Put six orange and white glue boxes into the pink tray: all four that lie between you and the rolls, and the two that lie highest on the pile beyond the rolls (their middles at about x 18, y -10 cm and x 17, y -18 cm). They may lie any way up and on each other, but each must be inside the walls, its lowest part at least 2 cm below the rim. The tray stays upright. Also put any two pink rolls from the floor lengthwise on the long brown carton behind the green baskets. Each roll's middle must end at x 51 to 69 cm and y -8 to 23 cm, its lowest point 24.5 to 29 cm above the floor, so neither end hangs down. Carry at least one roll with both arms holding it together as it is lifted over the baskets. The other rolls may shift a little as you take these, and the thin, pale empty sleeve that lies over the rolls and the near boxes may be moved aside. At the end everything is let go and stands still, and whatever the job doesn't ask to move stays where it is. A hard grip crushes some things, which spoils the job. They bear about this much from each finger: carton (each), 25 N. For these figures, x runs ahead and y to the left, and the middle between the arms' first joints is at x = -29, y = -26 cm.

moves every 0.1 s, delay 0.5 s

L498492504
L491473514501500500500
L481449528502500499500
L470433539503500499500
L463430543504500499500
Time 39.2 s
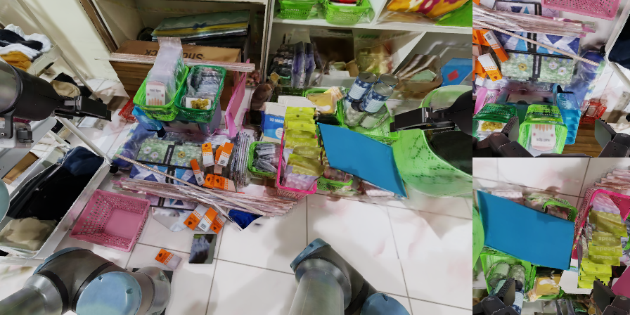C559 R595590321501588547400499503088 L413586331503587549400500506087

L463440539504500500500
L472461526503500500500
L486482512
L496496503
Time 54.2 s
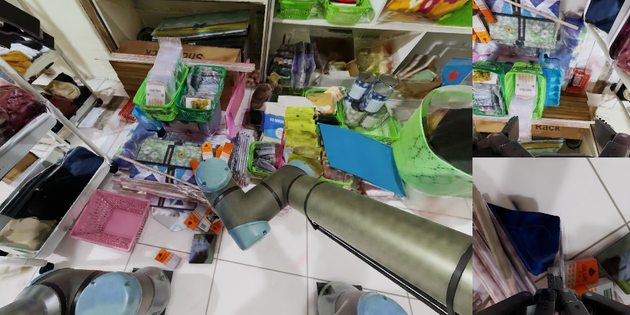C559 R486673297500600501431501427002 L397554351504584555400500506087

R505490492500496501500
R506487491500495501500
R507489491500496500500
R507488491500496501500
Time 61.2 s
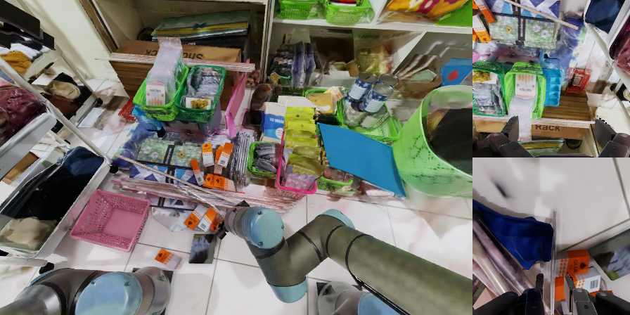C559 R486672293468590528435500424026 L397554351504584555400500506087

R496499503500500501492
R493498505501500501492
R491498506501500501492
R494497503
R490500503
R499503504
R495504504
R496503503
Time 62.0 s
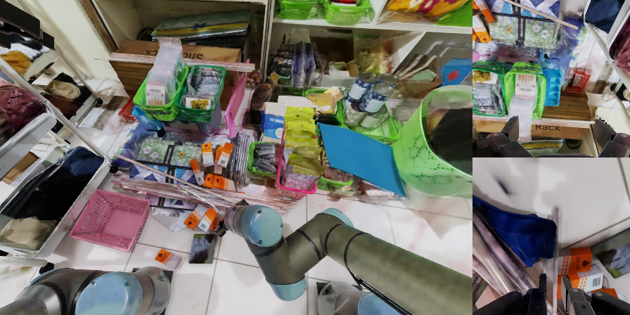C559 R486672294467590529434500425019 L397554351504584555400500506087

R497504502
R499505502
R499505502
R499504502
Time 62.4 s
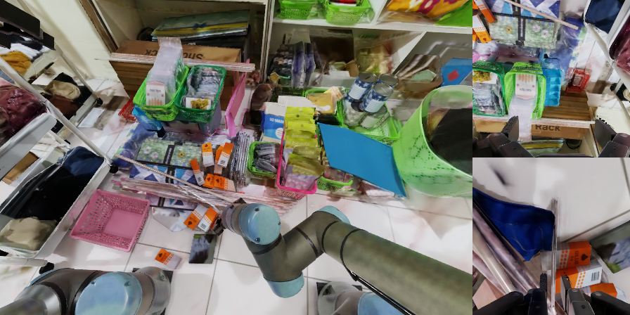C559 R484672295466590529435500424018 L397554351504584555400500506087

R499505502
R499504501
R500504501
R500503501
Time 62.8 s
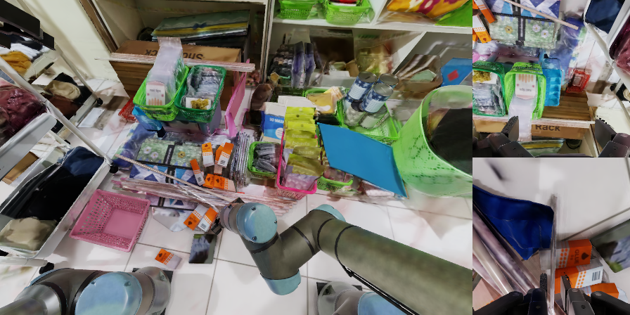C559 R482673296466590529435500424018 L397554351504584555400500506087

R500504501
R500503501
R500503501
R500503501
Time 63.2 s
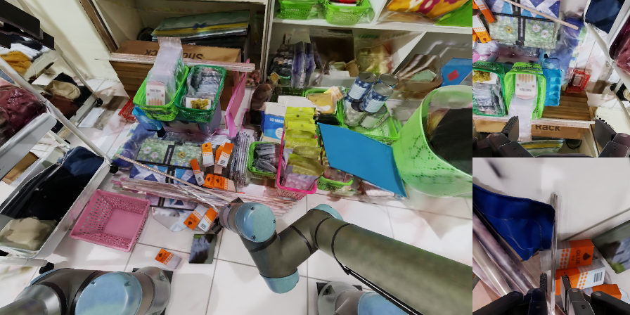C559 R482674296466590529435500424018 L397554351504584555400500506087

R500504501
R500503501
R500503501
R499503501
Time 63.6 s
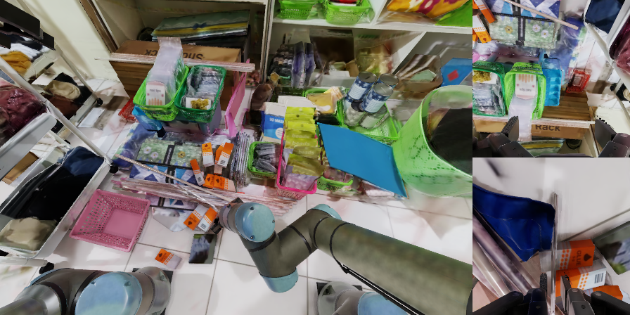C559 R482675297466590529435500424018 L397554351504584555400500506087

R499504501
R499503501
R500502501
R501502500
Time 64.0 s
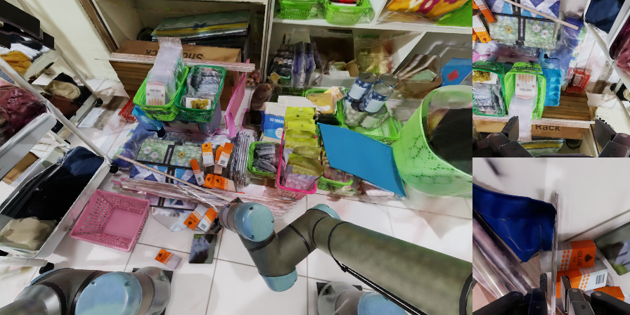C559 R481676297466590529435500424018 L397554351504584555400500506087

hold
hold
hold
hold
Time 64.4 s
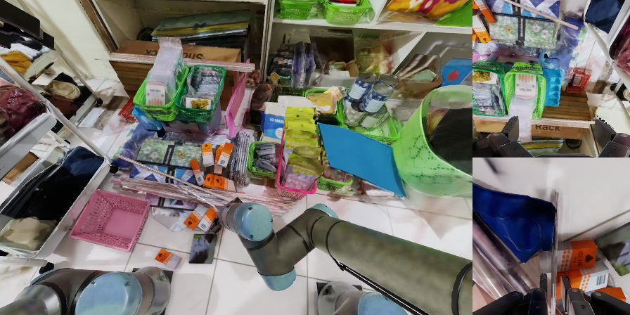C559 R481677297466590529435500424018 L397554351504584555400500506087

hold
R500500500500500500483
R500500500500500500483
R500500500500500500483
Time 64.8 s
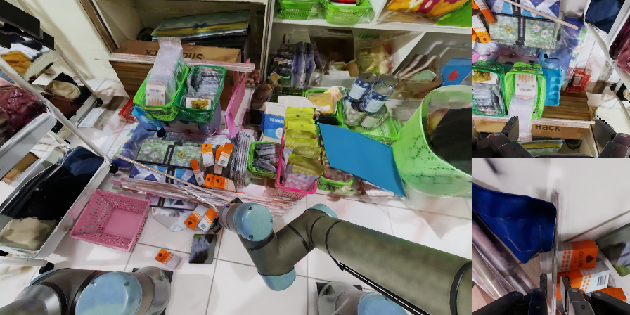C559 R481677297466590529435500424018 L397554351504584555400500506087

hold
hold
hold
hold
hold
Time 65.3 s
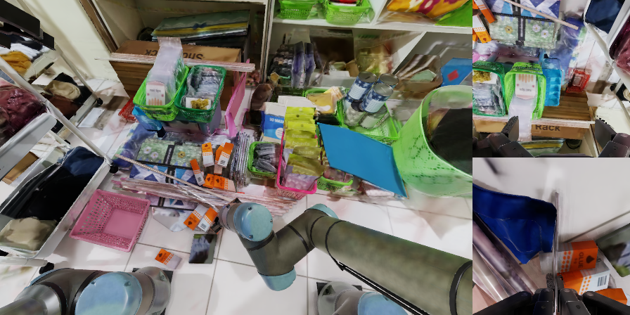C559 R481677297466590529435500424003 L397554351504584555400500506087

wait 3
R501496498
R501492496
R502488495
R501487496
R501485497
R500484498
R500482498
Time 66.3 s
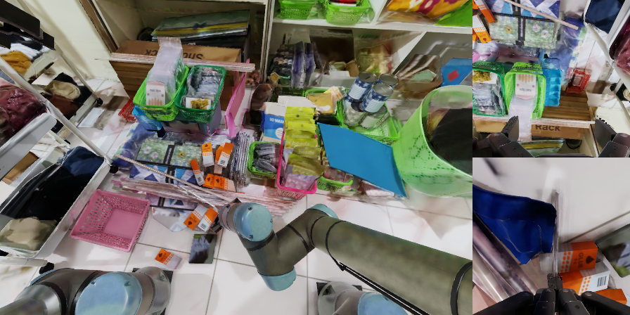C559 R481677297467590529435500424002 L397554351504584555400500506087

R499482498
R499482498
R499482498
R500482498
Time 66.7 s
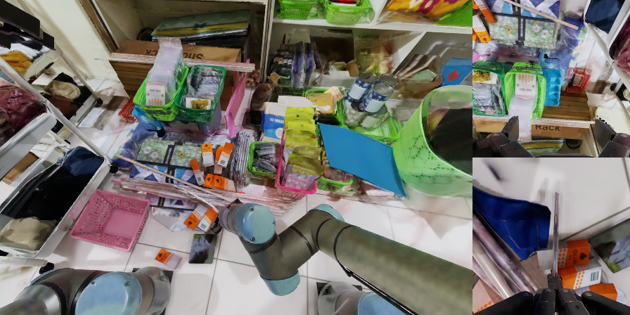C559 R482672295467590528435500424002 L397554351504584555400500506087

R500484499
R500490500
R499496501
hold
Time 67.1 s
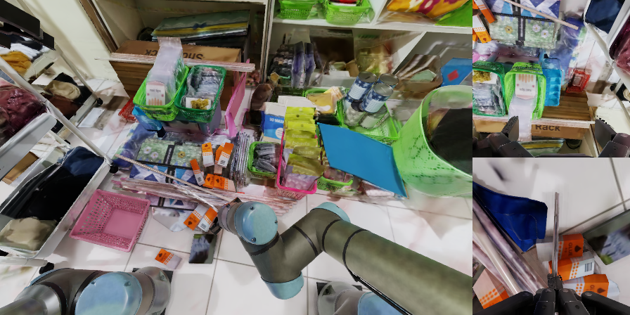C559 R482666294467590528435500424002 L397554351504584555400500506087

hold
hold
hold
hold
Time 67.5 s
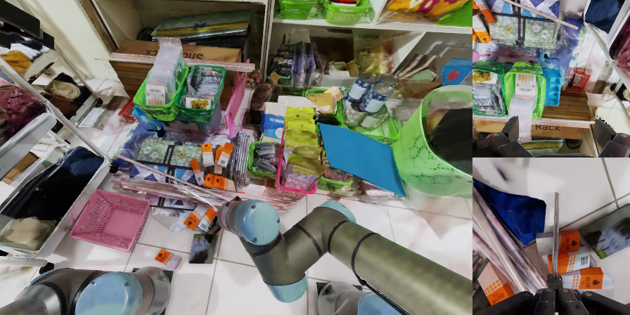C559 R482662294467590529435500424002 L397554351504584555400500506087

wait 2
R505500499500500499498
R517501497499498496498
R536504494499496492498
R553507489498494489498
R564511482496492487498
R569514474494490486498
R570518467493488486498
R566521461492488487498
R558523458491488489498
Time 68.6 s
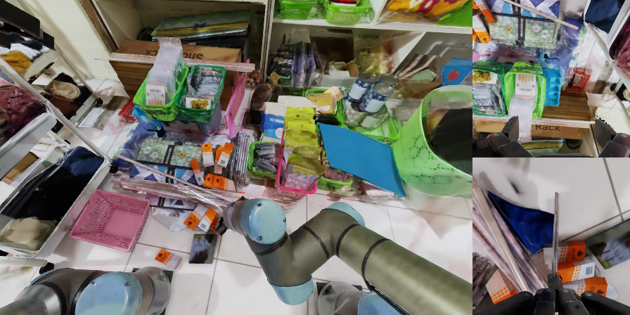C559 R490662293471592527437503422002 L397554351504584555400500506087

R548523458490489491498
R537521462491490494498
R527517470493492496498
R516511480496495498498
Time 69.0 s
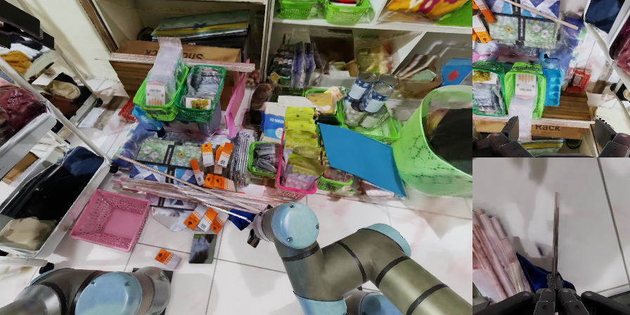C559 R514668283485597517449507414002 L397554351504584555400500506087

R507506491498498499498
R501502497
hold
hold
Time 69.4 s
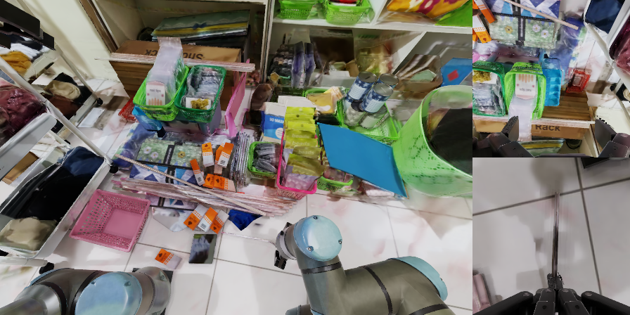C559 R530675270493600506460503408002 L397554351504584555400500506087

hold
R500507500
R500513500
R501517499
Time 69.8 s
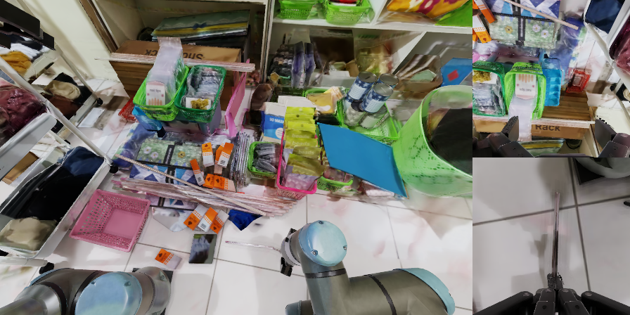C559 R534677265495600502464500407002 L397554351504584555400500506087

R501512499
R500512499
R500514500
R500517499
R500511499
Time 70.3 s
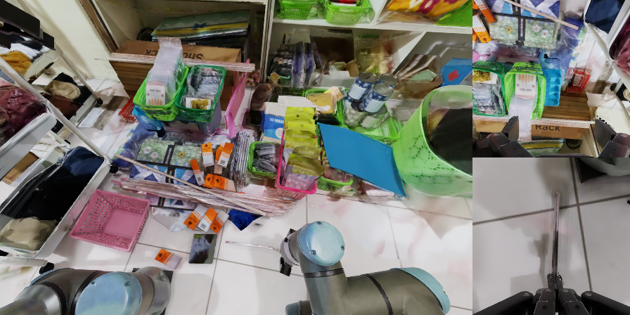C559 R534680265495600502464500407002 L397554351504584555400500506087

R500507499
R500500500
R500500500
R500496497
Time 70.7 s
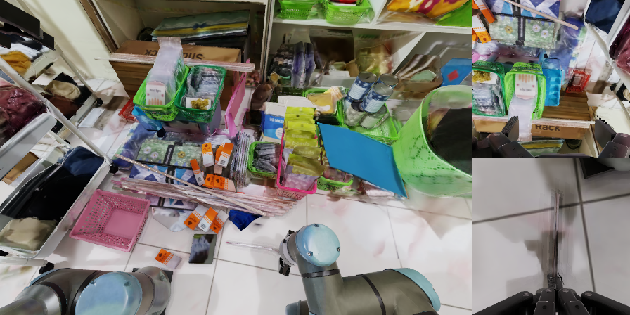C559 R534685265495600502464500407002 L397554351504584555400500506087

R500493498
R500494500
R500495501
hold
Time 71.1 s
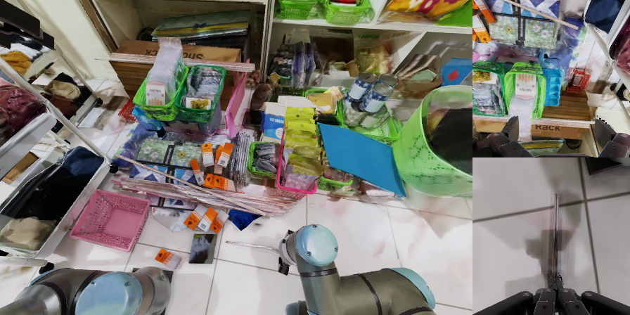C559 R534686266495600503464501407002 L397554351504584555400500506087

hold
hold
hold
R500500500501500500540
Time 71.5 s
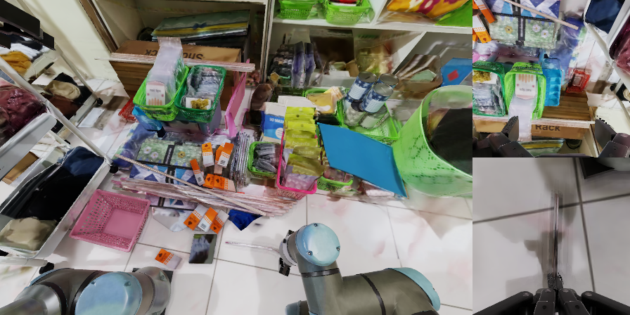C559 R534684265495600502464500407002 L397554351504584555400500506087

R500500500501500500540
R500500500501500500540
R500501500500500500535
R500501499500500500522
R500501499500500500509
hold
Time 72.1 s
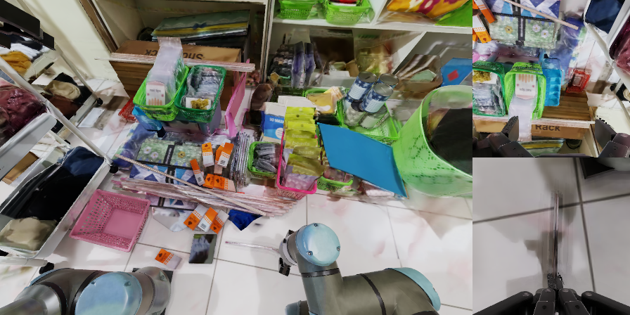C559 R534684265495600502464500407008 L397554351504584555400500506087

hold
hold
hold
hold
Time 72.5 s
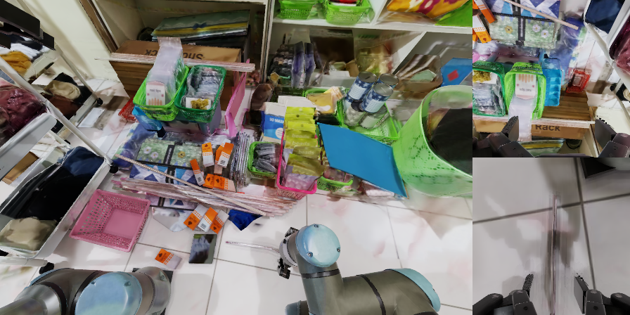C559 R534684265495600503464501407049 L397554351504584555400500506087

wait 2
R500495501
R499490501
R497485502
R495484503
R495484504
R496488503
R498494502
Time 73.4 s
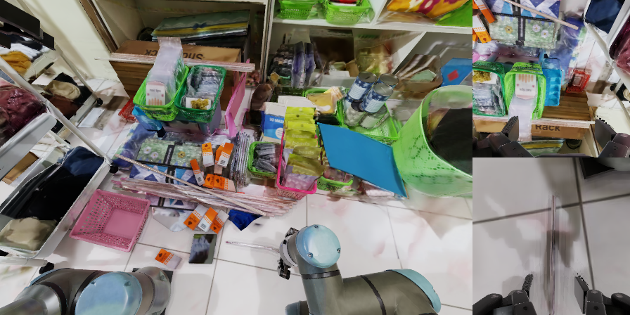C559 R534683265495600503464501407050 L397554351504584555400500506087

hold
hold
hold
hold
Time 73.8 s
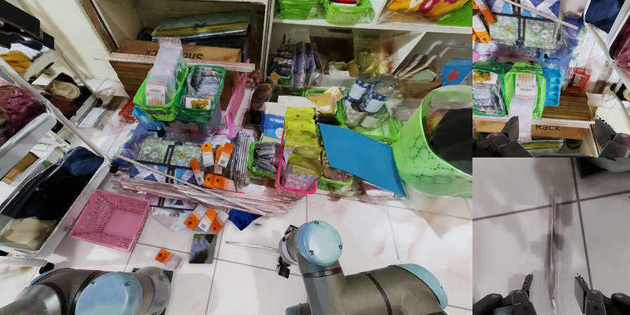C559 R532678266495600503464501407050 L397554351504584555400500506087

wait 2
R499497502500498500500
R494491508500493499500
R485482516500485498500
R475475525500476498500
R464471533500470497500
R451473539501465497500
R437478541501462496500
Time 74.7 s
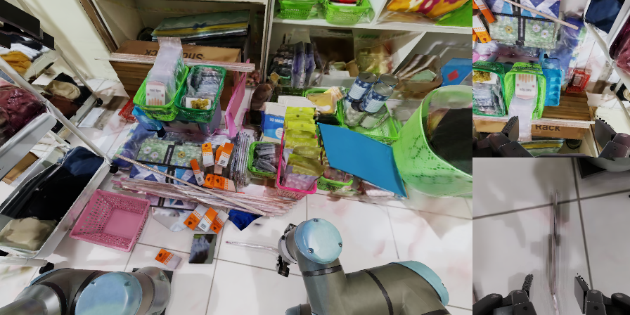C559 R532676267495600503465501406050 L397554351504584555400500506087

R425486540501459496500
R415495534501459496500
R407506526501459496500
R406515516501462497500
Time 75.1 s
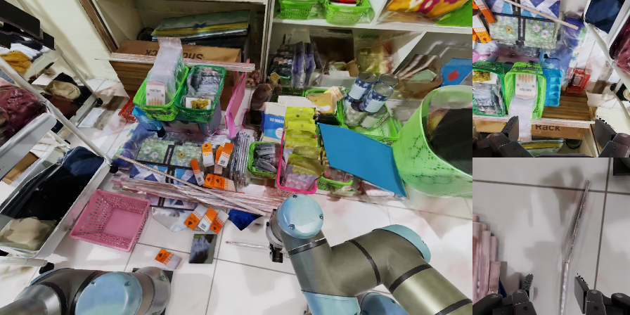C559 R522667277497600502495502400050 L397554351504584555400500506087

R412521507501466497500
R424522500501472497500
R441520495501478497500
R463514495500486498500
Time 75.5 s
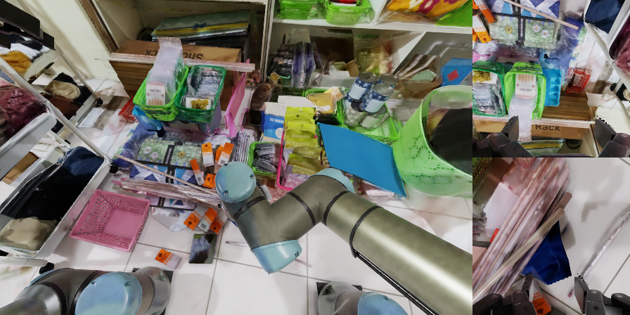C559 R494663290501600503544502410050 L397554351504584555400500506087

R484507497500494500500
R496502499
hold
hold
